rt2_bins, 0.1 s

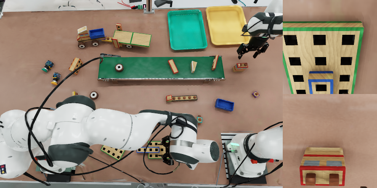R 500 -581 118, -26 -1 -97, 5 -100 0, 86. L -25 -59 70, 0 50 -86, -100 -1 -1, 53. Camera -22 4 1024, 31 4 -95, 1 -100 -4

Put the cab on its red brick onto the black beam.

0 128 128 128 128 128 128 10 128 128 128 128 128 128 102
